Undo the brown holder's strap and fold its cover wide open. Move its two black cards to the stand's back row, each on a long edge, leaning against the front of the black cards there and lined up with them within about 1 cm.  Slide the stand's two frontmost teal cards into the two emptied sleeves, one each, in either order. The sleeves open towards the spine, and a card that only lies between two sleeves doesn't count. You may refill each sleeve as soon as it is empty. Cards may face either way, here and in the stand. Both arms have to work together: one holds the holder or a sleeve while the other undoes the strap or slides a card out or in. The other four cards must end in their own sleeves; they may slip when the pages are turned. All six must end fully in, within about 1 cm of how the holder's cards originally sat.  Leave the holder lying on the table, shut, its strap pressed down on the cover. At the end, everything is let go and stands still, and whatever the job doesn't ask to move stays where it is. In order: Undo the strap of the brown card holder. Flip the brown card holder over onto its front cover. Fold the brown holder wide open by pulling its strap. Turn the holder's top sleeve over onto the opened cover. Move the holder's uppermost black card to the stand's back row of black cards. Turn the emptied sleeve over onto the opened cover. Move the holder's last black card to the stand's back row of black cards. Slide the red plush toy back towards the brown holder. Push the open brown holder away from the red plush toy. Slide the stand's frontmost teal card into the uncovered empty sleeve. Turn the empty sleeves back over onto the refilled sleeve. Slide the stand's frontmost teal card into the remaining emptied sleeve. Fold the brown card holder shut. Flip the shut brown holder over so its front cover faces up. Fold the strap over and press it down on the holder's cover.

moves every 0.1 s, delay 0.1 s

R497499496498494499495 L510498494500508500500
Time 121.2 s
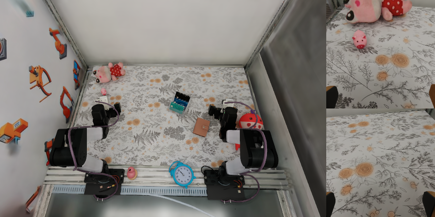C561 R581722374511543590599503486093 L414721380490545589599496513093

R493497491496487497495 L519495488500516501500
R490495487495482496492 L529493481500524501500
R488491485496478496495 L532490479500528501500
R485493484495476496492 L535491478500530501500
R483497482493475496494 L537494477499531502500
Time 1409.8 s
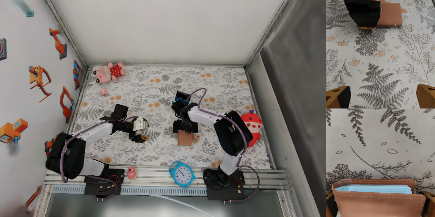C561 R527739340500600498600500497092 L476721331581558499500498400066

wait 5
R499497500
R499493500
R499485500
R499477500
R500473497
R502471493
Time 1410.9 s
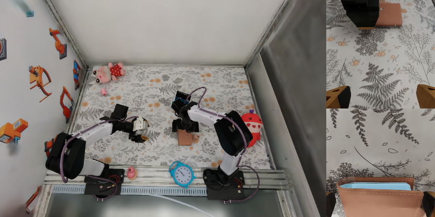C561 R526737341500600498600500497092 L476721331581558499500498400066

R504470490
R503466490
R501469494503500502500
R501476496503500502500
R501482498502500502500
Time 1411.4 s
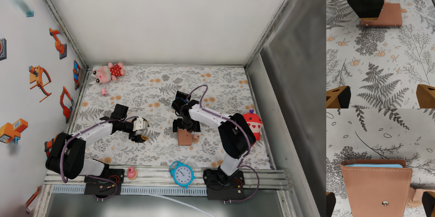C561 R527732338501600496600499498092 L476721331581558499500498400066

R500484498502500502500
R500485499503500502500
R499485500503500502500
R499485500503500503500
R499484500503500503500
R499485500503500502500
R499485500503500502500
R499485500503500503500
R499485500503500503500
R499485500503500502500
R499485500503500502500
R499484500503500503500
R499485500503500502500
R499485500503500502500
R499485500503500503500
R499485500503500503500
R499485500503500502500
R499485500503500502500
R499485500503500503500
R499485500503500503500
R499485500503500502500
R499485500503500502500
R499485500503500503500
R499485500503500503500
R499485500503500503500
R499485500503500503500
R499485500503500502500
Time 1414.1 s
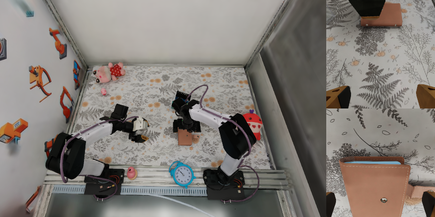C561 R527731338501600496600499498092 L476721331581558499500498400066

R499487500503500502500
R499491500
R499495500
R499495500
R499495500
R508493497500500508487 L515501500500500499500
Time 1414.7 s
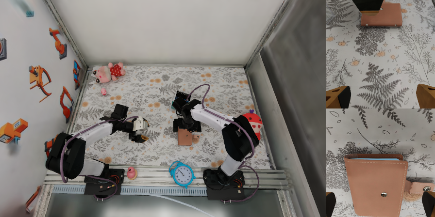C561 R527729338500600498600500498092 L476721331581558499500498400066

R516490495500500516487 L530502500501500498500
R514491494500500516492 L527502501
R515492495501499520486 L529503506501497498500
R511495495501497523486 L533503510501496497500
R508498495500497519492 L527502510501496498500
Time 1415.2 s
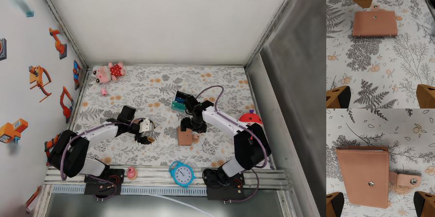C561 R535726335484599499599516495067 L487722329582557495496497400066

R507500498501497519491 L531500509501496497500
R505503499502495520491 L536497513503495496500
R503505497501496516495 L529497514503495496500
R506503499502496517491 L533496514504496496500
R505503500503496519491 L535492519505495495500
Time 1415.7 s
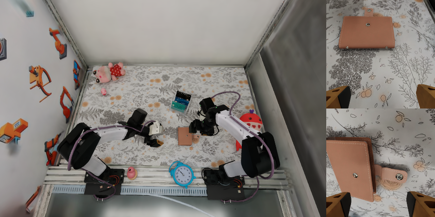C561 R541727332468595497595532494055 L497726326582556492495493400066

R511505499503497522487 L542493519506495494500
R512505498504497522492 L545494517505496494500
R503501499505495518495 L533491517505495494500
R498501501506494516493 L531489519505495494500
R496503502506495514493 L529488518506495494500
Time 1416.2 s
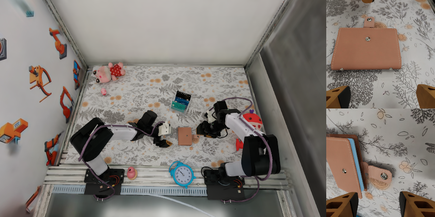C561 R547729331451587498587548493040 L509729326583555493497493400066

R498506501504497512500 L531490516505496495500
R497506500503497510500 L524491515505496495500
R498508500502497510493 L520493515505496496500
R499510500501498511493 L517494515505496496500
R501512499501499511500 L518495514505497496500
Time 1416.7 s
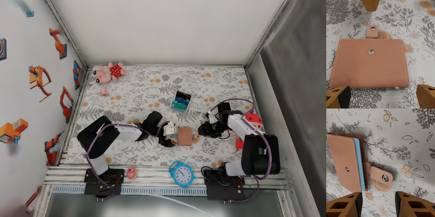C561 R548731332445583500583555496031 L515730327584554495497494400066

R498509499501499509500 L515493513505497496500
R495508500502498508500 L515493513505497496500
R493508500502498507500 L515492513505497496500
R494510500501499506500 L516494513504497496500
R494510499500499505500 L516495513504497496500
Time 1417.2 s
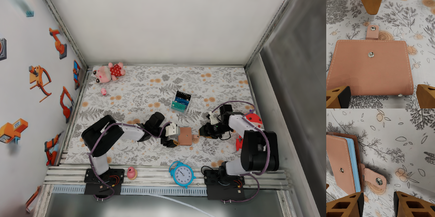C561 R548733331442581500581558497031 L518732327584555495498494400066

R494508500500500505500 L514493513504497496500
R494506499500500505500 L512491513505497495500
R495505499500500505500 L511489513505498495500
R495504498500500505500 L510489512505498496500
R495504498500500505500 L509490511504498496500
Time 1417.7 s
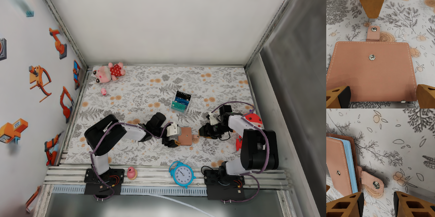C561 R548734332442581501581558498031 L519733328584554495498494400066

R495504498499500505500 L509490511504498496500
R495503498499500505500 L509490511504498496500
R495503498499500505500 L509490511504498496500
R495503498499500505500 L509490511504498496500
R495503498499500505500 L509490511504498496500
R495503498499500505500 L508491510504498497500
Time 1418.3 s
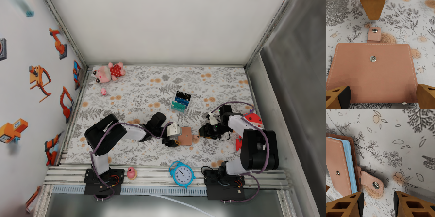C561 R548734332441581501581559498031 L520732329585553496498496400066

R495503498499500504500 L505494507503498498500
R497502499500500503500 L502497504
hold
hold
hold
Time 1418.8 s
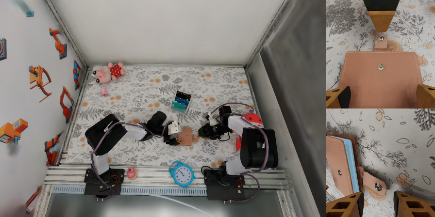C561 R547735332438579500579562497031 L521731330586551498500498400066

hold
hold
hold
hold
R500501500 L502503500
R499502500 L504506500
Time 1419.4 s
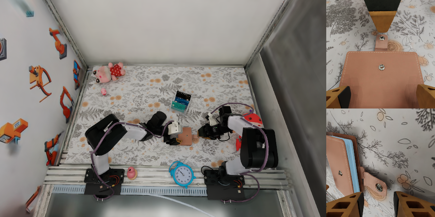C561 R547735332438578500578562497031 L521731330586551499500498400066

R499503500 L504507500
R498503500 L503508500
R498503500 L503506501
R498501500 L502504501
R497501500 L501505501
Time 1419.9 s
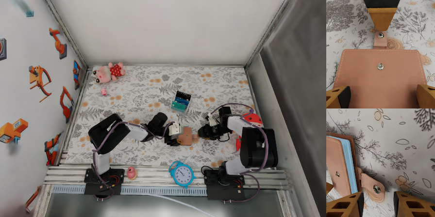C561 R547736331438578501578562498031 L523733330586551499500498400066

R496500500 L500506501
R497500500 L500506500
R497500500 L499505500
R497500500 L498505499
R497500499 L498505499
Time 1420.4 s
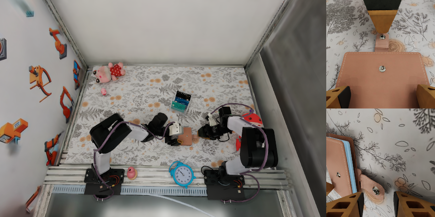C561 R547737332438578502578562498031 L523733331587550500500499400066

R497500499 L498505499
R497500499 L498505499
R497499499 L498505499
R497499499 L498505499
R497500499 L498505499
R497499499 L498505499
R497499499 L498505499
R497499499 L498505499
R497499499 L498505499
R497499499 L498505499
R497500499 L498505499
R498499499 L498505499
L498505499
L498505499
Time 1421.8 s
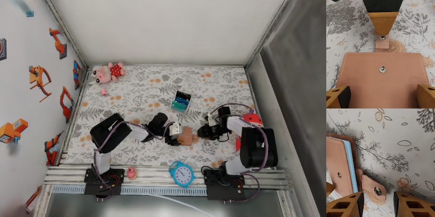C561 R546737332438578501578562497031 L523733331587550499500499400066

L498505498
R497500500 L499503500499500501500
R496500500 L501501501500500500500
R495500500 L500501501
R495500501
R496500501
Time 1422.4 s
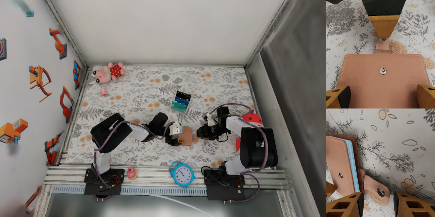C561 R545737331438578500578562497031 L524733331587549499499499400066

R496500502
R498500502
R499499502
R499499502
R499499502
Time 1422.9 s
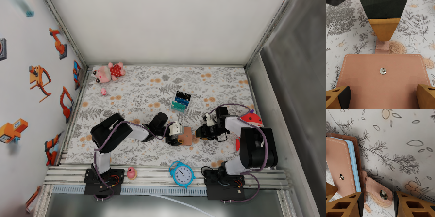C561 R544737331438579500578562496031 L524733331587549499499499400066

hold
hold
hold
hold
hold
hold
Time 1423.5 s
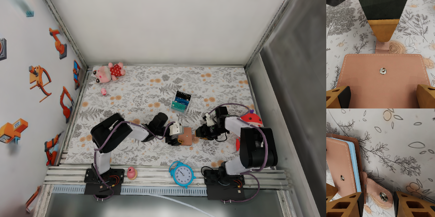C561 R543737332438579500578562497031 L524733331587549499499499400066

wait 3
R499496500
R498494500
R495490500500500500505
R493489499500500500505
R492487499499500501508
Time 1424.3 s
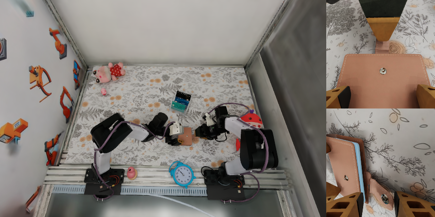C561 R542735332438578501578562498035 L524733331587549499499499400066

R492485500498500502505
R491485500498501503500
R489484502498501503500
R488483502
R487483503
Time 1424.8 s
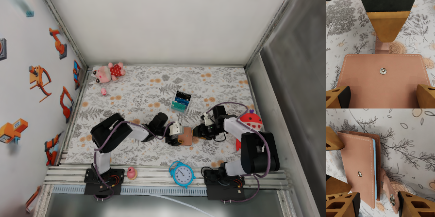C561 R539732331436577500577564498039 L524734331587549499500499400066

R491486504
R495489504
R499492505
R499492504
R499492504
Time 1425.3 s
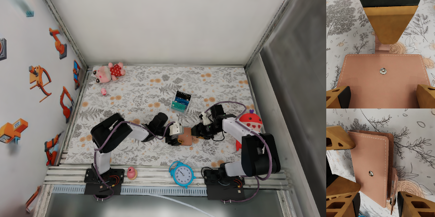C561 R537731331436577500577564497039 L524734331587549499500499400066

R499492505
R499492505
R499493505
R499493505
R499492505
R499493505
R499493505
R499493505
R499493505
R499493505
R499494504
R500496502
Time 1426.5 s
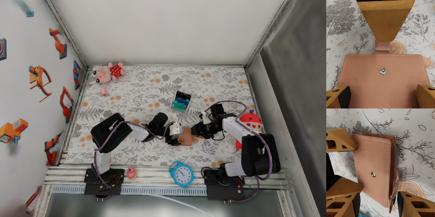C561 R536729332436577501577564497039 L524734331587549499500499400066

hold
hold
hold
hold
hold
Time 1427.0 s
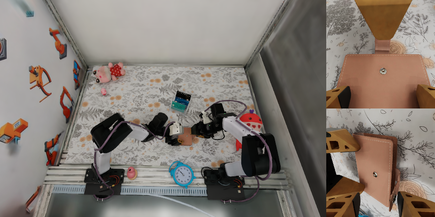C561 R536729332436577500576564497039 L524734331587549499500499400066

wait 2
R497498500
R493497500
R489496500
R487496500
R491498502
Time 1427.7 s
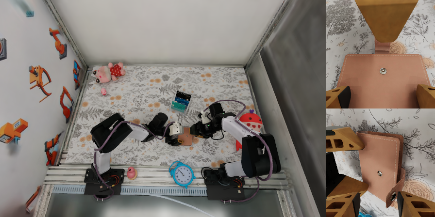C561 R534728331435576499576564497039 L524734331587549499500499400066

R492500504502501499494
R492501505503501498494
R491501506503501498500
R492503507504501497500
R493505508504501497500
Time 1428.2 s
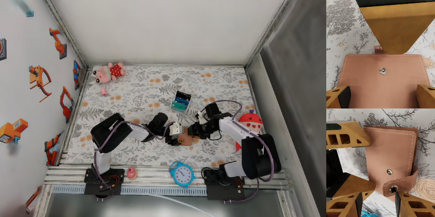C561 R531728330436577497577564495034 L524734331587549499500499400066

R493505508504501497500
R495504508504501497500
R496504508504500498500
R497503508504500498500
R498503508504500499500
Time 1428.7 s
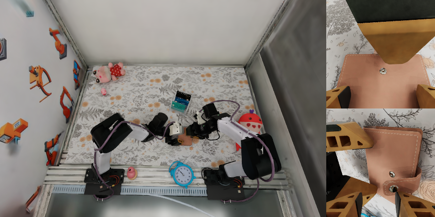C561 R529728330438578497578562495034 L524734331587549499500499400066

R498503508504500499500
R498503508504500499500
R498503508504500499500
R498503508504500499500
R498503507504500499500
R498503507504500499500
R498503507504500499500
R498503507504500499500
R499503507504500499500
R499503507504500499500
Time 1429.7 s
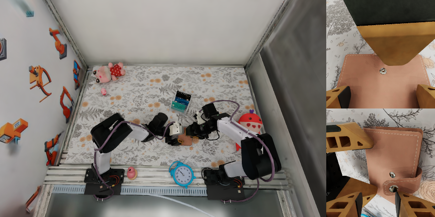C561 R529728330438578497578562494034 L524734331587549499500499400066

R499503507504499499500
R498503508504499499500
R497504509504500499500
R496505509504500499494
R495506509504500499494
R495508509504500499495
R495510508503500499500
R496512506
R497514505
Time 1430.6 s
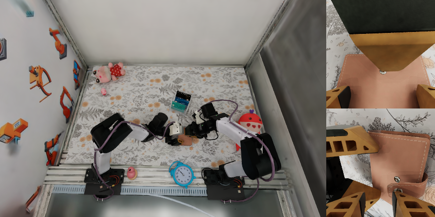C561 R527728331437578499578563496028 L524734331587549499500499400066

R499513504
R501512502
R502512500
R503513499
R503513499
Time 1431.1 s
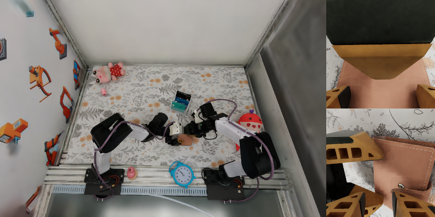C561 R526728333437577501577563498028 L524734331587549499500499400066

R503513498
R504513498
R504513498
R504513498
R504513498
R504513498
R504512497
R503509497
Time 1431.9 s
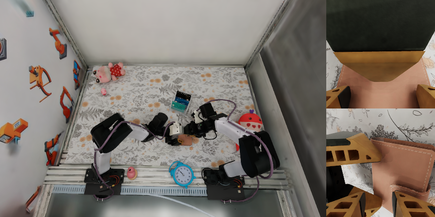C561 R526730332437578500578563497028 L524734331587549499500499400066

R502504499
R501502500
R501502500
R501502499
R501502499
R501502499
R501502499
R501502499
R501502499
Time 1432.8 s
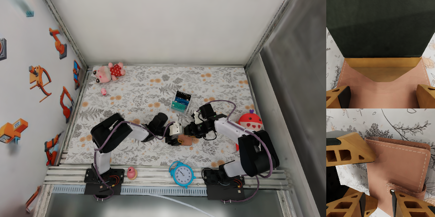C561 R527731332438578500578562497028 L524734331587549499500499400066

R501502499
R501501499
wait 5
R499501499
R497501499
R497502499
R497503501
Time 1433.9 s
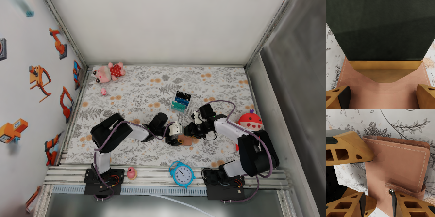C561 R526732332439579500579561497028 L524734331587549499500499400066

R499505501
R500505502
R500505502
R500505502
R500505502
R500505502
R500505502
R500505502
R500505502
R500505502
R500505502
R500505502
R500505502
R500505502
R500505502
R500505502
R500505502
R501500501 L501497500
R502494502 L501494500499500502500
R503487502 L500488500
R504480502 L498483500
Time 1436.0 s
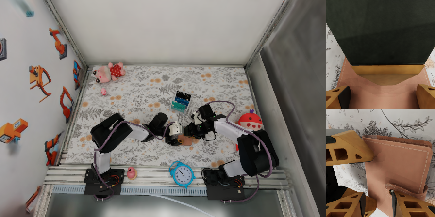C561 R526732332439579500579561496028 L523734331586550499500499400066

R510468503501500499507 L491473500
R515457504503499497507 L485464501500500501500
R519454505504499496515 L479458500501501500505
R522459502503499494511 L477454504504501499505
R524465498500499493517 L476455504505502498506
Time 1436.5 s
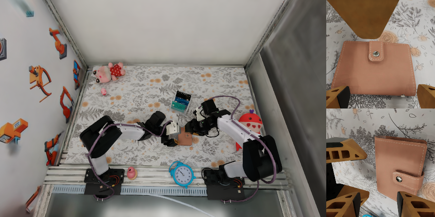C561 R530721334441581501581559497044 L515728329581558498503494400070

R525467496499499492511 L475458501505504499500
R526468497500499493519 L473461498505504499505
R526471497501498494513 L474464497504505498500
R525475496501498495507 L478466496504505497500
R518480496501498496500 L489472497504506496500
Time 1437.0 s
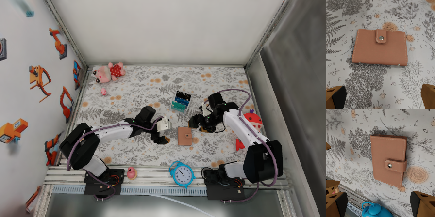C561 R538713334448585500585552495067 L502720330577564501505495400076

R514481496502498497513 L492473497504506495500
R513482497502498497513 L495473498504506494500
R513481499503499498508 L495469500505505493500
R513481500503499498500 L498468501506505492500
R511482499503499498500 L500468501506505492500
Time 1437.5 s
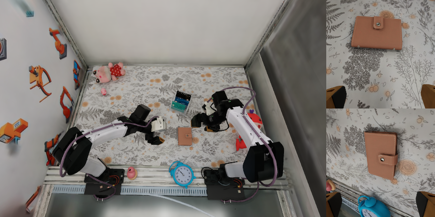C561 R541710334451587498587549496079 L495719328574568498504493400076

R510483499503499498500 L501469502506505491500
R510483499503499499500 L502469503506505491500
R510483500 L502468504506505491500
R509484500 L504469504507504491500
R507485500 L507469505507504490500
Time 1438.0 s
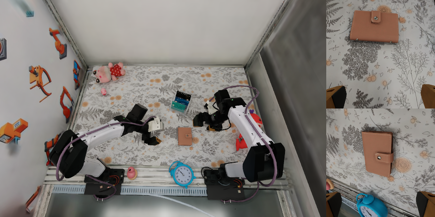C561 R544708334452588499588548496079 L491718327572570497504492400076

R505487499 L510469506507504489500
R505487499 L511470507507504489500
R504487500 L511471507507504489500
R504487500 L511471507507504489500
R504487500 L511471507507504489500
R504487500 L511471507507504490500
R504487500 L512471507507504490500
R504487500 L512471507507504489500
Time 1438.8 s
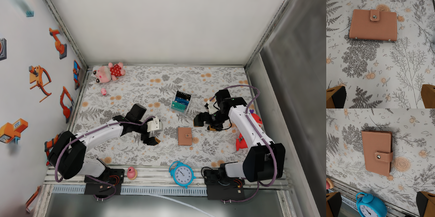C561 R544708334452588498588548496079 L491718327572570496503492400076

R504487500 L512470508508504489500
R504489500 L512470508508504489500
R503493499 L512470508508503489500
R502497499 L512470508507503489500
R501499499 L512470508507503489500
